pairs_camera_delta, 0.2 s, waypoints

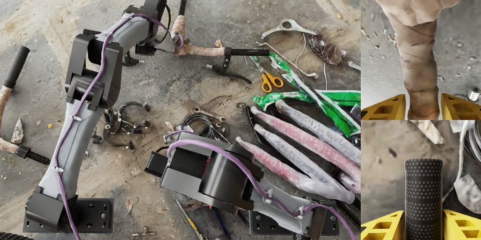R -7 126 899, -8 -11 99, 98 -21 5, 31. L -115 -258 963, -11 -3 99, -10 99 2, 29. Camera 921, 0 -25 -97

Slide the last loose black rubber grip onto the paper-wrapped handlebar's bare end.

R: position x=+1 y=+1 z=-16 rotation rx=+0.2 ry=+0.3 rz=+0.1 grip=-31 | L: grip=-29
